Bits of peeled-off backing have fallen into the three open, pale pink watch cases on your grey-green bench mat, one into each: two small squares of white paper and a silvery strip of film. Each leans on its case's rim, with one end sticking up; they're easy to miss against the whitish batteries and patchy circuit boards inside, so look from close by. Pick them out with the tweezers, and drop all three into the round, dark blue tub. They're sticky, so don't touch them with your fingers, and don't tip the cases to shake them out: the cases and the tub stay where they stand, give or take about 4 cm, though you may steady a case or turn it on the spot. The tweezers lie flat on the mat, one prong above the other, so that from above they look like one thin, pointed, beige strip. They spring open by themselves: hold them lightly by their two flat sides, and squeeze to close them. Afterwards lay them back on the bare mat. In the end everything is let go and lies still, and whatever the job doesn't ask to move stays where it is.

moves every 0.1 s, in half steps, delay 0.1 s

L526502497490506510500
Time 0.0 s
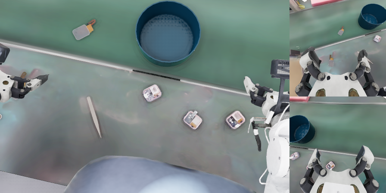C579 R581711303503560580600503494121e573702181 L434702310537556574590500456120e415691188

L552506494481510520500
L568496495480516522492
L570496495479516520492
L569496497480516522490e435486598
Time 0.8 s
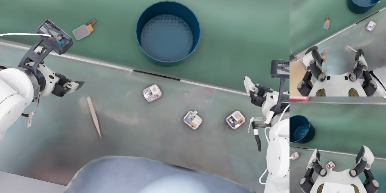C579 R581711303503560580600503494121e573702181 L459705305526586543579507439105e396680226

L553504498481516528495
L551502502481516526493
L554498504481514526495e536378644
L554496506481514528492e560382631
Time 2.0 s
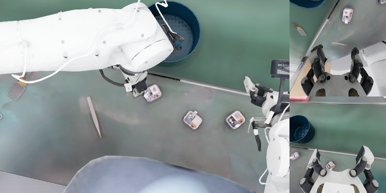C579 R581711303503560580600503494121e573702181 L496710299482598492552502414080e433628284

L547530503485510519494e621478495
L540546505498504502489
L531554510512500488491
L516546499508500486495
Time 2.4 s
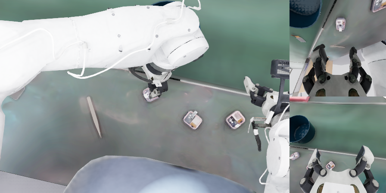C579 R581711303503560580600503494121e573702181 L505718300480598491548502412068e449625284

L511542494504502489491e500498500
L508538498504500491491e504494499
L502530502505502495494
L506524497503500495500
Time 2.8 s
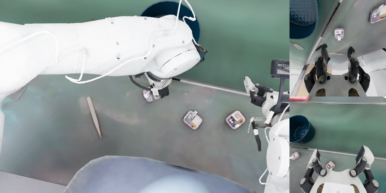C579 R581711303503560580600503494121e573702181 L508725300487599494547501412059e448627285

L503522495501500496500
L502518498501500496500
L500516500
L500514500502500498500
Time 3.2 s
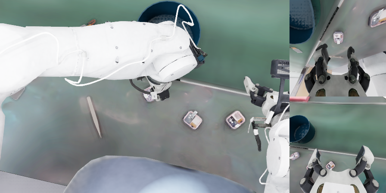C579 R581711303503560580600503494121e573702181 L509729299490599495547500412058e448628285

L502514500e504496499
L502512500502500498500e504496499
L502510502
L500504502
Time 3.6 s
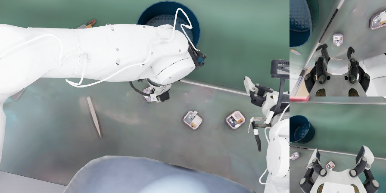C579 R581711303503560580600503494121e573702181 L509731299492600496548501412058e448629285

hold
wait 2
L500522498508500486500
L497544496515498473500
L487548486510498478500
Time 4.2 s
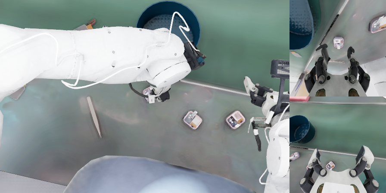C579 R581711303503560580600503494121e573702181 L510735300502600503548501412058e444630285

L489542486507500484500
L495532493502500491500
L493528493
L498514500500500500473
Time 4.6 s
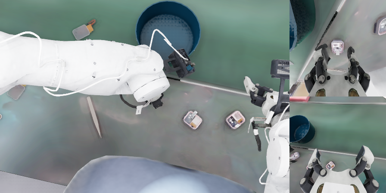C579 R581711303503560580600503494121e573702181 L509742299509599505548500412058e438634285

L500506500500500500473
L502500500500500500483
L502500500500500500495
L502500500500500500495
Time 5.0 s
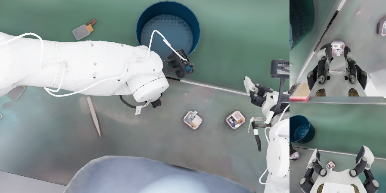C579 R581711303503560580600503494121e574702180 L509743299509599505548500412036e438635285

L502500500500500500495
R495502495497486493500 L500500498500500500505
R491506487495472487500
R495506485495468483493 L500500498500492500500
R497506484495468483493 L500498498500484500500
R495508485493468483492 L500498498500474500500
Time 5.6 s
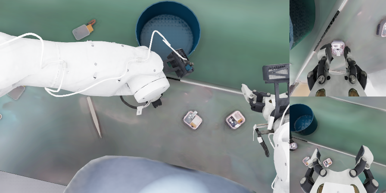C579 R579711301492563577598492517115e581700179 L509743299508599506553501415036e438636285

R497508484493468483500 L500498500500466500500e487526496
R495506487495468483494 L502500500500462500500e485530495
R497506486495468483500 L501500496498462498500
R493506487495468483494 L502500498498464498500
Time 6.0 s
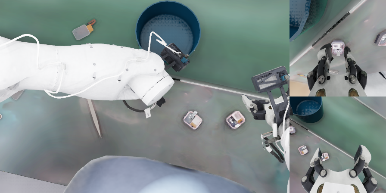C579 R577713297482568571590482540108e590696179 L509743299506599508573501432036e437640284

R493506487495468483500 L500500500500462498500
R493508485493468483495 L500500500500462500500
R495508485493468483500 L500500498500462500500
R493506487495468483494 L502500500500462498500
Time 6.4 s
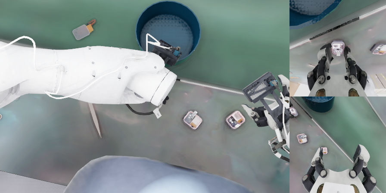C579 R575715294474574562575474561102e598692180 L508743299503599510589502455036e436643283

R493506487495468483495 L500500500500464498500
R491506487495468483494 L498500500500462500500
R493506487495468483500e557452520 L495498505503466504500
R493506485493466483494e563444521 L494498509503464504500e536446507
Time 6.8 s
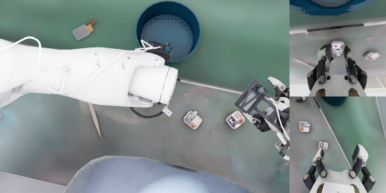C579 R573716291469579553555469578095e605687184 L509743297502600509598499481036e439640284

R497508484492466481500 L494498511503464504500
R493506487495468483494 L496498511502464502500
R491504487495468483500e538454527 L497498507502464502500
R493504487495466483494e541448531 L497498505502464502500e508494500
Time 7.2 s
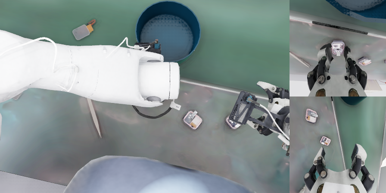C579 R571717288468585541530468590089e614678188 L508743297498600510600501509036e443635285

R497506486494466481500 L499498504502464500500
R495506487495468483494 L499498506502464500500
R494504489495468483500e549410542 L500500502500464500500
R500504488494466479495e546398548 L501500504500464500500e520478500
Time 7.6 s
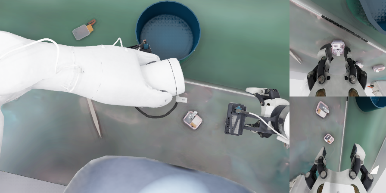C579 R569719285469590530503470595082e621666195 L508743297495599509593501536036e445635284

R502502489496466478500 L503500504500462498500e527470501
R502502489496468480494 L498498509504464501500
R502502489494468481495 L496498509502464502500
R502500491497470482494 L499500504500474500500
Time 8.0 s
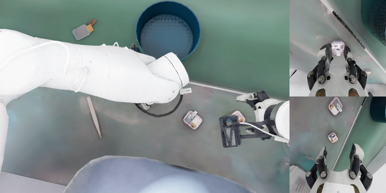C579 R568721281475595518477476594076e627648205 L508743297493599507580501560036e448633284

R503498495497472484500 L501500504502484500500
R501498496497478486500 L502500502502488500500e512488500
R502498498497480486500 L502500502500494500522e514486499
R497502494498478488500 L502500502500498500523
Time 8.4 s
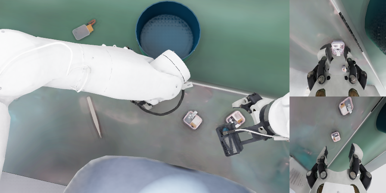C579 R567721279481597512459481589072e626636213 L508743297492599507574501567042e449633284

R499502494498478488500 L500500502500500500515
R499500496498488492500
hold
hold
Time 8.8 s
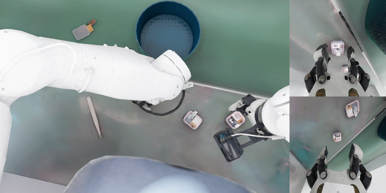C579 R567721279485598509450484585072e625631218 L508743297492599507574501567058e450632284

hold
hold
R474504501497490496500 L495470497
R449508502497482493500 L491442496
R445508502496480491500 L473444485500508498495
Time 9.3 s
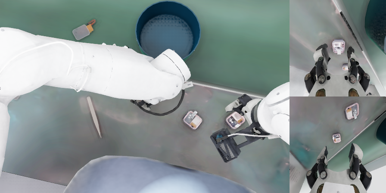C579 R564722279487599508446486583072e623630221 L507740297492599507574501567058e448630284

R451510501496482491500e457468563 L456460470497516496495
R464508501498488492500e461464552 L455474466495514497500
R470508502499488494500 L450482465496514499492
R470512502499488494500 L443486460496516499492
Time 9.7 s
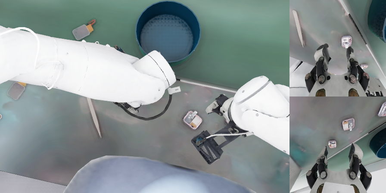C579 R554723279492600505435491576072e614624234 L498732291495600506581501559051e437621285

R464516501498488492500e452476548 L438488455493518497495e444468492
R476510501499492496500e458466537 L462492471496510499500e472472493
R482510503499490494495 L461498475498510500492
R476514505499490494495 L450502465497514496492
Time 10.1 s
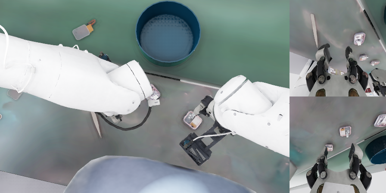C579 R548726279495600503430494571071e606621242 L489730285496600504586501550043e428617283

R465518500497490494500 L441506456493514497495
R476512501497492496500e451472532 L459504469496510499500e474484491
R482510501499494496500e450462528 L469504475498508498492e486480492
R491508506501494494500 L470504479498510500492
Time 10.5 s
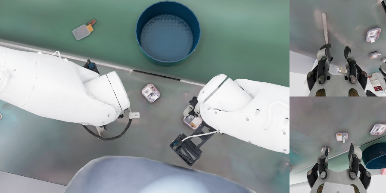C579 R542729279498600501426497567068e599618248 L480731279498600502591500542036e421616282

R486508503499494496500 L469504477496508501495
R488508500e462480515 L476504482
R488506500500496498500e460472516 L481504485498504498500
R497504505501496496500 L485502487e499484496
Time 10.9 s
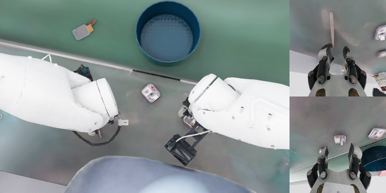C579 R540730279500600501424499564068e592615251 L475732276499600501593501538031e418614281

R494504503 L488502488498502498500e506480497
R494504499500498500500e475484507 L488500492500504500500
R494504499e469478508 L490502492
R498502502499498496500 L490502490500504500500
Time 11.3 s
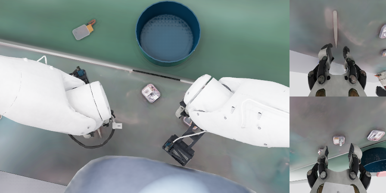C579 R538731279500600501423499563068e588613252 L473732274499600500593501536031e418612280

R498502502 L490502492
L495500493e504490499
Re490494502 Le506490499
Re490494502
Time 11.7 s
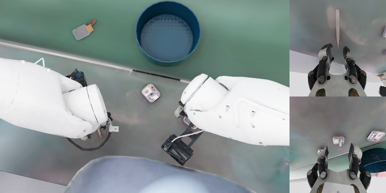C579 R538731279501600501422500563068e585611253 L472733274499600500594501535031e417611280

hold
hold
hold
hold
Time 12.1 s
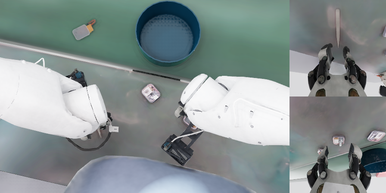C579 R538731279501600501422500563068e584612254 L472733273499600500594501535031e418612280

hold
R500530500 L502524500
R502558502 L502546500
R505556495498498500492 L498548498
R503540495498498500492 L498538500
R500520498500498500488 L498526502
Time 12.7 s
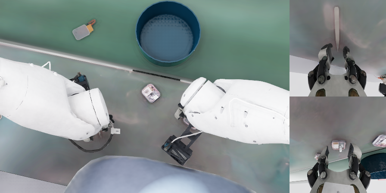C579 R538740280501600501422500563063e583616255 L472740273499600500594501535031e421616282

R500506498500500500492 L498520502
R500500500500500500489e488492502 L498512502500500500469
R500500498500500500492e488492502 L498506502500500500469
R502500500500498498495 L498502502500500500482
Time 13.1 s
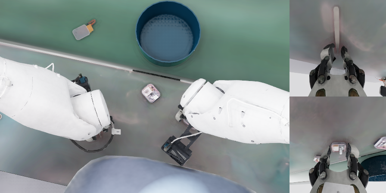C579 R538741280500600501422500563048e582617256 L472743273499600500594501535007e422618282

L498502502500500500494
L498502502500500500494
L498500502500500500494
R498500500500500500492
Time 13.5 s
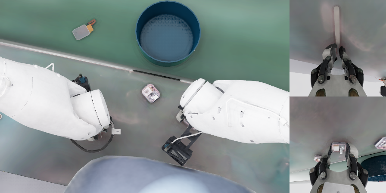C579 R538741279501600500422501562047e581617256 L472743273499600500594501535007e422619282

R500500500500500500492
R500500500500500500495
hold
hold
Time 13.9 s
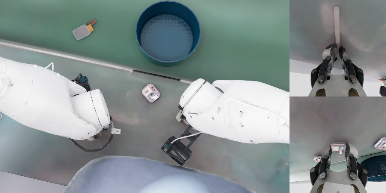C579 R538741279501600500422500562044e581617256 L472743273499600500594501535007e421617282

R500498500500508500506 L498476500
R500498500500516500500 L498452500500504500494
R500498502500524500500 L502454500500520498494
R498498500500532500500 L504466501500534498494
R498500500502534500500 L498470500500536500494
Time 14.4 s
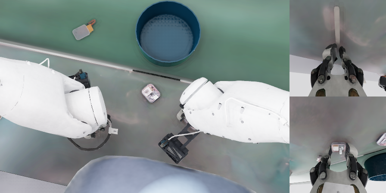C579 R538741279502600500434501575044e582617256 L472735274500600500598501522007e419612280

R498500500500534502500 L496466501500536500494
R498500498500534502500 L494464501500536500494
R500500500500534500500 L494464503500536500494e520444486
R498500498500534500500 L494468501500536500494e528442485
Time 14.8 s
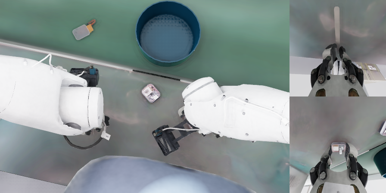C579 R538741279501600500455500589044e583618256 L471729274500600499600500495007e420604278

R498500500500534500500e518516497 L495470505502538502494
R498500498500534500500e520518496 L496474501500538502494
R496500499498534502500 L498476500500536500494
R498500498498534502500 L498476500500536498494
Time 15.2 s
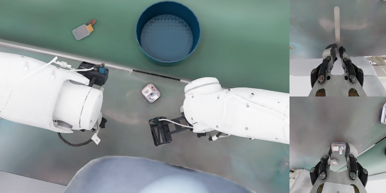C579 R538741279501600500479501598044e585620255 L470723276499600500595501468007e424595275

R500500502500534500500 L498476500500538498494
R500500500500534500500 L498478500500536498494
R498500500500534500500 L498480500500536498494
R498500498500534500500 L498482498499536496494e493482485
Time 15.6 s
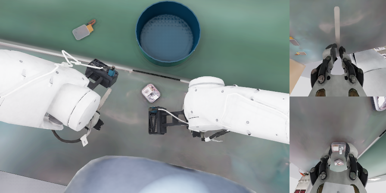C579 R538741279502600500504500600044e587622255 L470719277502600500583499444007e425589272

R498500498500534502500e519520494 L498482498499536496494e487484486
R500500498500534502500e521522494 L500484498499536494494
R497502496498536502500 L502484500499536496494
R495500497498534500500 L502484498499536496494
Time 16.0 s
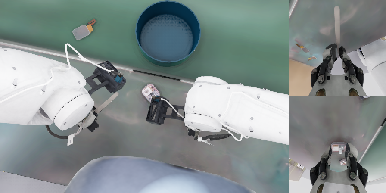C579 R538741279501600500530500595044e589625254 L470716277505600499565496424007e424586269

R498500498500534500500 L504486499499536496494
R498502498500526500500 L504488499497536496494
R499504496498520500500 L506488501499536496494
R500502498498510502525e511514496 L507490503501536494494e485500497
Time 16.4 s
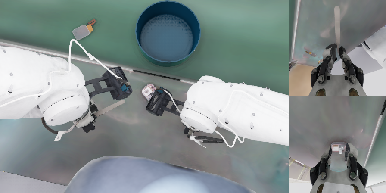C579 R538741279501600499548500588044e591627254 L472713277508600496542494409007e424583267

R500500500500502502525e509510496 L508490500500536492494e479504496
R498500500500500500516 L514492499500534488494
L516492499500534488494
R500472498 L515492501500532488494
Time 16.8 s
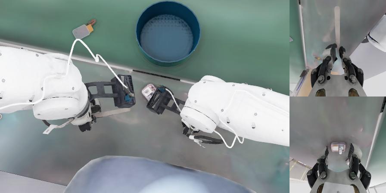C579 R538742280501600499549500587067e592627253 L474712277513599494515492401007e421584267

R502446498 L515492501502532487494
R503446504496512509500 L516494501502534487494
R502460502491522516500 L518496501500534488494
R508466500491528518495 L522498500500534488494e483520509
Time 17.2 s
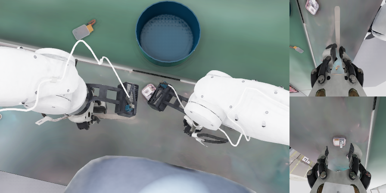C579 R538733279497600496554505584067e596624251 L477710278519598492493493401007e419584267

R509464502489528518495e552510464 L524500499500534488494e482524512
R508460500490528520493e552512462 L528500497499534486494
R508460500490530520500 L528500499500534488494
R508464498490528520494 L530502498503532485494
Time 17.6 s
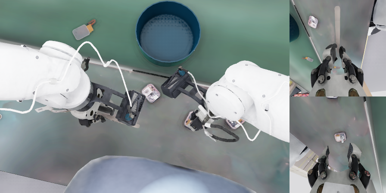C579 R540725278480597490570521569060e606625243 L482710278525596486464496407007e417589269

R508466500490528520500 L530504498504530481494
R504468497490528520495 L531506494503530481494
R500468498489528518500 L532506498504530481494
R495472497489528518494 L534508498504530481494e485538515
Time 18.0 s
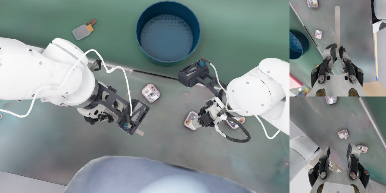C579 R540718278464592488578537551054e613626236 L489711278534592484443507418007e415594271

R491474496490528520500 L536508495504530481494e487542517
R486478490488528521494 L540508494504530479494
R482478489488526521500e523526469 L538510495502530479494
R473480489489526518494e521528470 L536510499504530481494
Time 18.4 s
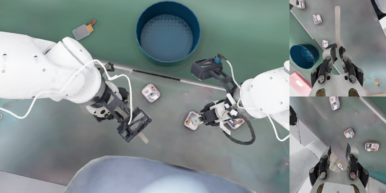C579 R538713276449585489580552531047e618629230 L496713278543588478428519433007e414600275

R469482488488528521495 L538512499504530481494
R462484485488528521493 L540510496504530481494
R462486485487528519495 L538512497505530483494
R460486481490526520494 L524506495502518489494
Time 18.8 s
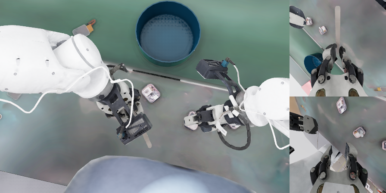C579 R530710274436576494576565510040e622633224 L503715278549582472418532452007e417605278

R460486483490526520500 L507502497e496514503
R460486481487526519493 Le492510502
R460486481487526519495
R477492486492516512500
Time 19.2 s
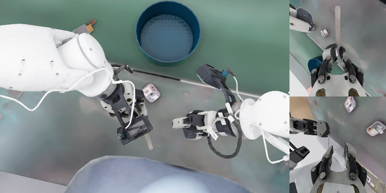C579 R522707272425566503566575490032e624637220 L504715277550582471418533454007e417607278

R479494488494514511500
R476490492492518514500
R475490488492516512500
R486494492497508507500
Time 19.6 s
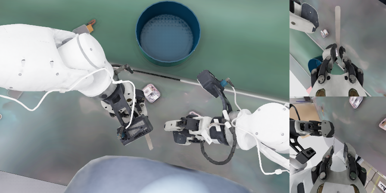C579 R518705270421560509558579479032e625639217 L504715277550582471418533454007e417607278

R488496492497506505492
R487496496495508507492
R487494494495508507495e502516489
R489496494497508505500e502516489
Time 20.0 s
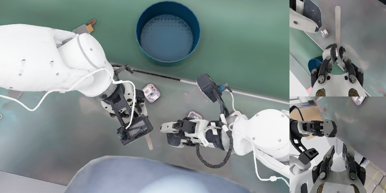C579 R516704269419558511554580475025e625641216 L504715277550582470418533454007e417607278

R489496494497508507500
R489496494497506507500
R489496496497506505500
R493496497
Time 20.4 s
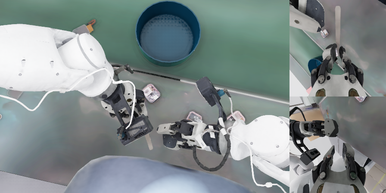C579 R513704268418555514549582470025e625643215 L504715277550582470418533454007e417607278

hold
hold
hold
R486510501502502502500
R474518501
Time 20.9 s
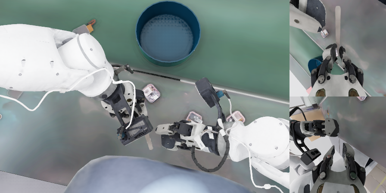C579 R513704268417554515549582470025e625643215 L504715277550582470418533454007e417607278

R471520495504498501500
R485512499
R489512498
R486512501
